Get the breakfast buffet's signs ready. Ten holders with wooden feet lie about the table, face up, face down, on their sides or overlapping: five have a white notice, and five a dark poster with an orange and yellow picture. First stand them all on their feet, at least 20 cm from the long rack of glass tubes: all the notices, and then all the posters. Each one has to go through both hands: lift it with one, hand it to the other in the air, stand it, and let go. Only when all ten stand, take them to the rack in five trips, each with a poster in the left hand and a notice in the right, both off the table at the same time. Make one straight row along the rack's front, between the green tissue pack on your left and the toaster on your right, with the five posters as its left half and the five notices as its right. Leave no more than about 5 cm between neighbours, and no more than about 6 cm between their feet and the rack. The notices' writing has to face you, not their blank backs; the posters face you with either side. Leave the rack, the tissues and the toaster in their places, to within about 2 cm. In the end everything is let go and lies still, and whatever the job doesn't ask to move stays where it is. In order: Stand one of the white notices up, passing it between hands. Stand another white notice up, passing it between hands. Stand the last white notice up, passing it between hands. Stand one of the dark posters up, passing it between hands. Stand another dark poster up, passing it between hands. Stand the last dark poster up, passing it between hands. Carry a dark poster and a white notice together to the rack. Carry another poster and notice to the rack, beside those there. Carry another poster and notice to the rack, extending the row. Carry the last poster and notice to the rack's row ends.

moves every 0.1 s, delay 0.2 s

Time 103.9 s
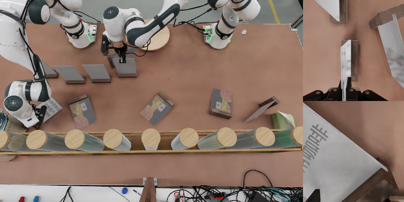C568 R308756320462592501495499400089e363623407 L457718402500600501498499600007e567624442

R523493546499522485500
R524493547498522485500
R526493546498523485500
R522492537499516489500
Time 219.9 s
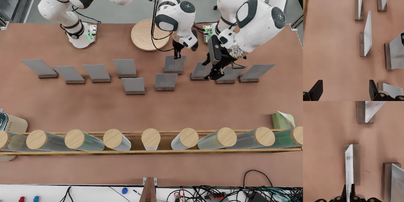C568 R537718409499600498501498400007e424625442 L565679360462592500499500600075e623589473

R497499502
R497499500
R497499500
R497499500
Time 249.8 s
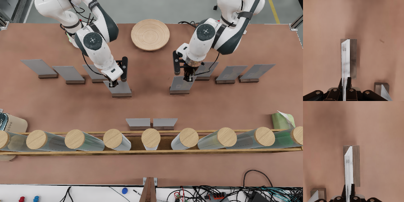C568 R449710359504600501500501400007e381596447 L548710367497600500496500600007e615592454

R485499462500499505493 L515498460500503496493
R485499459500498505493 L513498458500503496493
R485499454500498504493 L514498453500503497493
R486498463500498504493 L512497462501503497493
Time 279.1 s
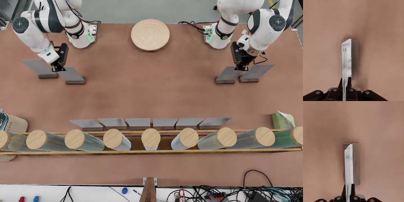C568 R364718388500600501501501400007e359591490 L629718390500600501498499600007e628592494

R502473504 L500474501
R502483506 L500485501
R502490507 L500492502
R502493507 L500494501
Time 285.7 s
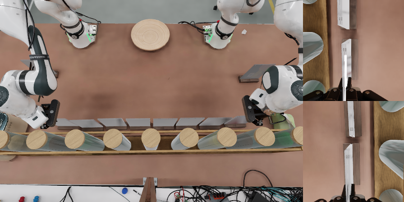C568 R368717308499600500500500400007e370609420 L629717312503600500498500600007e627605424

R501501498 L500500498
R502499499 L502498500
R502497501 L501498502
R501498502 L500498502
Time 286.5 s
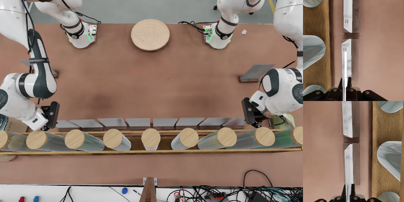C568 R368719306500600500502500400007e370611418 L629719310500600500498500600007e627606422

R500499503 L500499503
R499499503 L500499503
R499499503501500500529 L500499503500500500529
R499499503501500500529 L500499503500500500529
R499489503501500500529 L500490503500500500529
R499479503501500500517 L500482503500500500517
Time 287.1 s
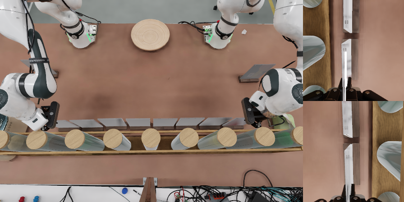C568 R368719306500600500502500400013e370611418 L628718310500600500498500600013e627606422

R497467507501500500515 L501473506501500499513
R495459511501500500511 L503467508501500499508
R488461522501500501528 L507467514501500499523
R482467533502500501518 L511470520501500499516
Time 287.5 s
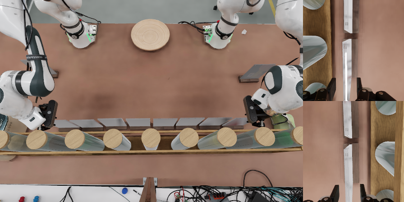C568 R368713306501600499502499400041e370609420 L628713311500600500498500600041e627604425

R482481532502500502517 L512481518501500499515
R478492540502500502514 L516491526501501499517
R476499545502499503510 L518498532501501499514
R473502548502499503510 L520501537501501499514
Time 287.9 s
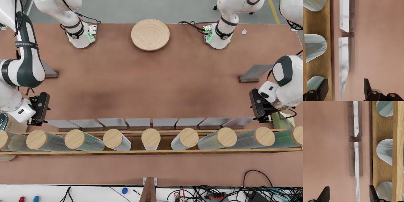C568 R366702311502600499501498400065e368604427 L630702314499600500498500600060e628600431

R470502550501499503500 L522502540
R469501550500499504500 L523501542
R469500550499499504500 L523501542
R470500551499498504500 L523502543
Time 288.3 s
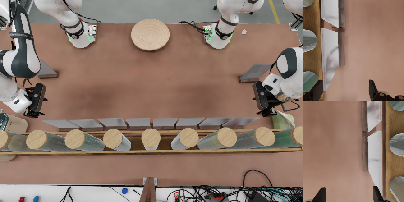C568 R360701322503600501500501400075e366598436 L635701324499600501498499600074e629597438

R470500551499498504500 L523502543
R470500550499498504500 L523502542
R470500550499499504500 L524502541
R470500550499499504500 L524502541
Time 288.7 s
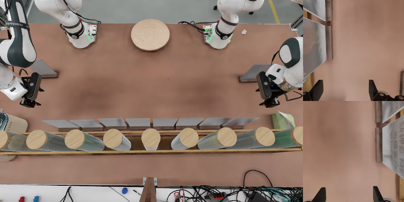C568 R352701335503600501500501400075e363594446 L641700335499600502498498600074e630593448

R470500549498498503500 L525502541
R470501549498498503500 L525503541498501498500
R470501549498498503500 L526503541498501497500
R470501549499499504500 L526503541498501497500
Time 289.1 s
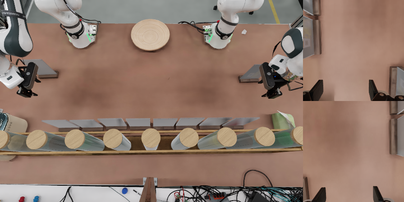C568 R345701349503600502500502400075e361591458 L646700347498600502498498600074e631590458

R471501548499499504500 L527503542498501496500
R471500547498498504500 L527503542499501496500
R472500546498498504500 L527503542499501496500
R471501547498498503500 L528503542498502496500
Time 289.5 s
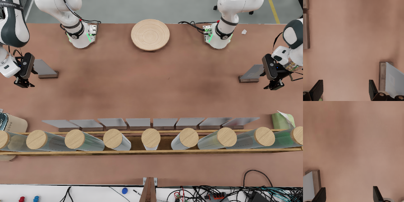C568 R338701362503600502500502400075e359590469 L652701359497600501497498600074e631589467

R471501547498499503500 L528503542498502496500
R471501547498499503500 L528503541498502496500
R471501547498499504500 L527503542498501496500
R472501546498498504500 L527503541498501496500
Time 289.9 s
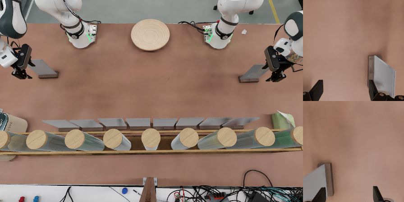C568 R330702375503600502500502400075e358590480 L658701370497600502497498600074e630589477

R474501544498498503500 L526503539498501496500
R480500534498498503500 L521502529499502496500
R483499529498499503500 L518502525499502496500
R484499525499499503500 L517502521499502496500
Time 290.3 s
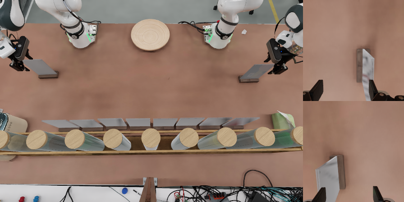C568 R323703387503600501500501400075e358591490 L664702382497600501497499600074e629590487

R485499523499499504500 L517502520499502496500
R485499522500499504500 L516502518499501497500
R486499520500499504500 L515501516499501497500
R487498517500498503500 L514501514499501496500
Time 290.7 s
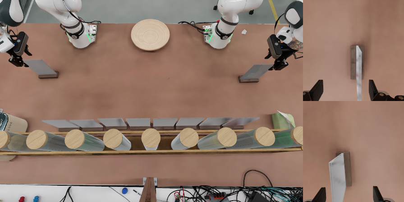C568 R320704393503600500500500400075e359593497 L667703388497600501497499600074e628591492

R488498516500498503500 L513500513500502496500
R488498516500499503500 L513500512500502496500
R488498516500499503500 L513500511500502496500
R489497516500499503500 L513500511500501497500
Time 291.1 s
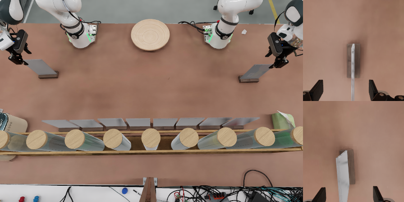C568 R318704396503600500501500400075e360594499 L668703391497600500497500600074e628592495

R491497513500499503500 L512500510500501497500
R492496510501499503500 L511500508500501497500
R493496509501499504500 L509499506500502496500
R493497508501499504500 L509499505500502496500
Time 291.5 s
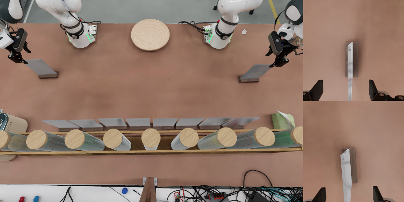C568 R317704399503600499500499400075e360594501 L670704392497600500497500600074e627592496

R493497508501499504500 L509499504500502496500
R494497507501499503500 L508499504500501496500
R495497506 L507499503
R497497504 L504500502
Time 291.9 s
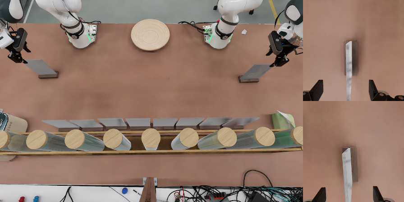C568 R316704399502600500501500400075e360594502 L670704393498600500498500600074e627593497

R499498503 L502500501
hold
hold
L500501498
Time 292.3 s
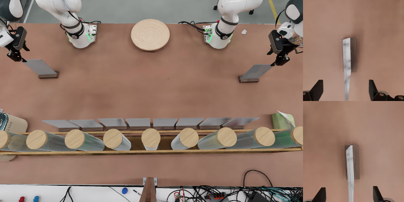C568 R315703401500600500502500400075e361595503 L672703394500600500499500600074e627593498

L500501498
hold
hold
hold
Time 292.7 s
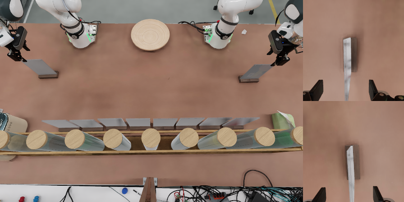C568 R316703401500600500502500400075e361595504 L672703394501600500498500600074e627593498

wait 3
R498515498500499501500 L499515498
R497530498500498501500 L499530497
R497531497 L499531498
R496541496500498500500 L499540498
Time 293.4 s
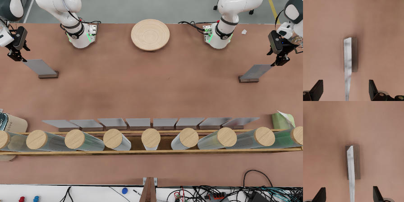C568 R316704401500600500502500400075e361595504 L672704394501600499498501600074e627593498

R494543495501497500500 L500541497
R493539494501497500500 L501535497
R493527494501497500500 L501523498
R493515494 L502510498
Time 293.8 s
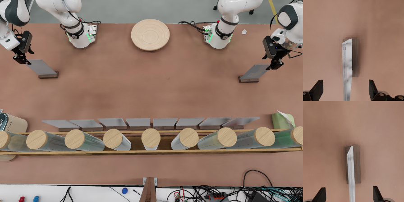C568 R316713402500600499502499400075e359594501 L671714393501600498498502600074e629592493

R493507494500497500460 L502502498502499501460
R493504494500497500460 L503499498501499501460
R493503494500497500460 L503499498501499501460
R493503494500497500460 L503499498501499501460
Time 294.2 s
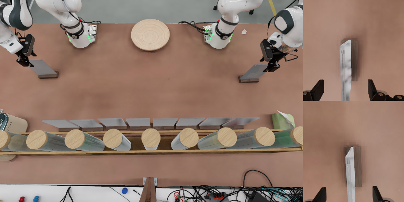C568 R316718402500600500502500400065e358593497 L671719393501600499498501600065e630591489

R493503494500497500460 L502499498501500501460
R493503495500498500466 L502499498501500500470
R495494496500499500479 L501491499501500500484
R497485497501500500493 L501482500501500500493
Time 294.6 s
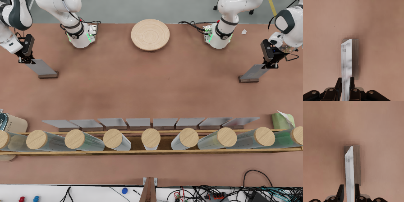C568 R315718401500600500504500400014e358593496 L671718393500600499498501600012e630591489

R499474498500500500493 L501471500501500500493
R501464500500500500493 L500462499500500500493
R503468501 L499467499
R506473502 L497475500
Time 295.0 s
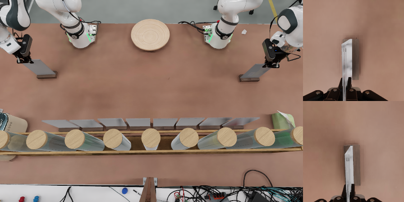C568 R313716400499600500505500400007e358592495 L672716393500600502498498600007e630591489

R509480503 L495485501
R510485505 L495491502
R511487505 L495493502
R511487505 L495494502
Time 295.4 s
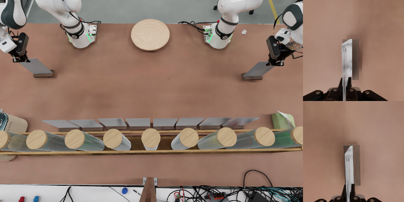C568 R311712399498600501505501400007e358593496 L673710392500600501498499600007e630591492

R510487504 L496495502
R508489502497501498493 L497497502
R506492500497501498493 L498499502
R504496500 L500501502
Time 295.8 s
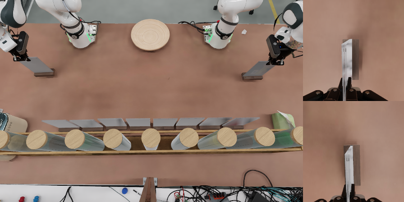C568 R313710400499600502506502400007e358593498 L672708392500600501498499600007e629592493

R502500500 L501502501
R500503500 L502502500
R499503500 L502501499
R497503499 L502501499
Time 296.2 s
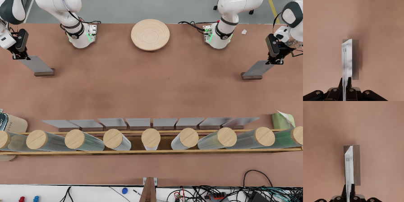C568 R315708401500600499505499400007e359594502 L671708393500600500498500600007e629592495

R497502499 L502501499
R497502498 L501501498
R497502498 L501501498
R497502498 L500501498
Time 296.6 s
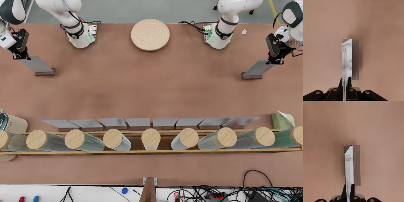C568 R315708401500600500505500400007e359594502 L671708393500600500498500600007e629592495

R498502498 L501501498
R498502498 L501501498
R499502483 L500501485
R501502468 L500501472
R503502455 L499501460
R502502459502500501493 L499502463
R503502455503500502493 L498503459
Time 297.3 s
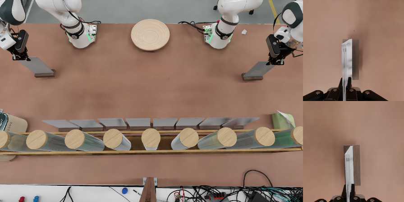C568 R315708398501600498504498400007e358594499 L671708391501600499498501600007e629592493

R505502453503501502493 L497503456
R508501448503502502493 L496503452
R507501457503502502493 L497502460
R508501456503502502493 L497502459
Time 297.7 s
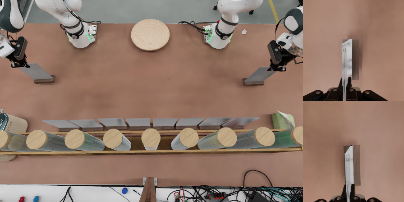C568 R317708386501600498506498400007e356591488 L671708381501600499498501600007e631590483

R509502455502502501493 L496502458
R511501451501502501493 L495501453
R509501459501502502493 L496501461
R510501457502502502493 L496502460
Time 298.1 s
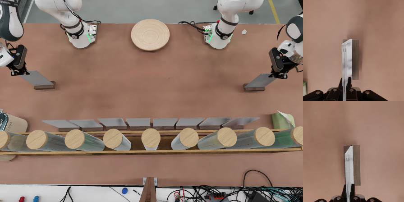C568 R319709374501600499505499400007e356590476 L670708370501600499499501600007e633589473

R511501455502503502493 L496503458
R513501450502503501493 L495502455
R510501459502502501493 L496502462
R510502457502502501493 L496502461
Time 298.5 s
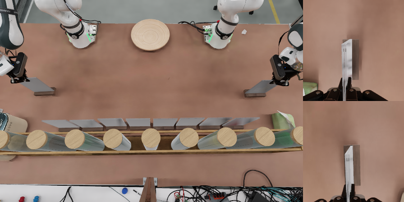C568 R322709363501600498505498400007e356590466 L669708360501600499499501600007e634590463

R510502457503502501493 L496502460
R512500452502502501493 L496501456
R510499461503502501493 L497501465
R510500460503502501493 L497501463
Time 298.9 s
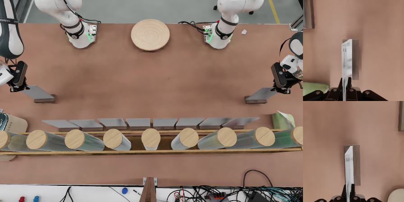C568 R325709351501600498504498400007e358592455 L668709349501600498499502600007e634591454

R509500458504502501493 L497502461
R510500453503503501493 L497501456
R508499462503502501493 L497501464
R508500460503502501493 L498501462
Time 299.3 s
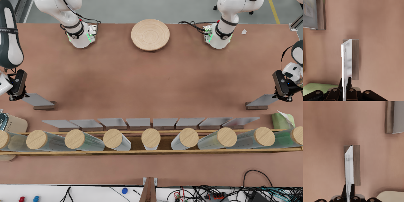C568 R327710339501600498504498400007e360594445 L667709339501600498499502600007e634594445

R507500458503502501493 L498502461
R507499453503503501493 L499501457
R506499462503502501493 L499501464
R505501459503502501493 L499503464
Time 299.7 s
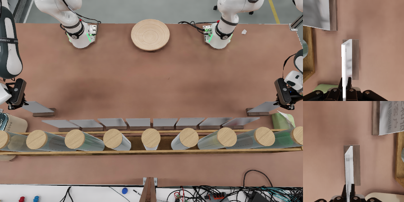C568 R329710328500600498504497400007e361599436 L667709328500600498499502600007e634597437

R504503460503502501493 L499506466
R504503459503503500493 L499506468
R503502466503503500493 L499505474
R502507473503502500493 L499509480
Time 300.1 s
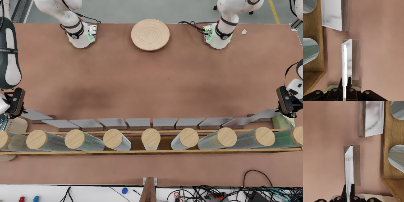C568 R330710316500600498504498400007e362604427 L667710318500600499499501600007e635602429

R502511480503502500493 L498512485
R503512485503502500493 L498513489
R504511488503502500493 L498512491
R504507492502502500493 L499508493
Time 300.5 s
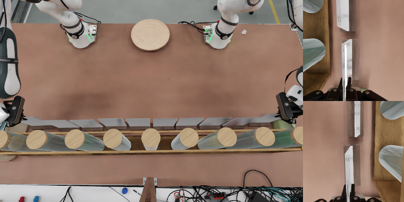C568 R331713308500600498504498400007e363609420 L666712313500600499499501600007e635605424

R503505495502502500493 L499507494
R503505498502502500493 L500506495
R503505499502502500493 L500507496
R503507499 L500508496
